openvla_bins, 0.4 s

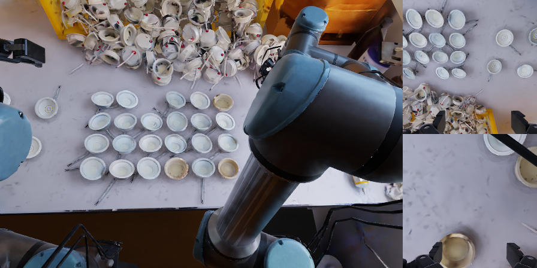R 253 -150 973, -9 45 89, -73 -64 25, 87. L -358 -140 536, -12 -3 99, -99 0 -12, 88. Camera 861, 8 -44 -89

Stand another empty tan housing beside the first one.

52 133 122 128 128 128 254 128 128 128 128 128 128 255
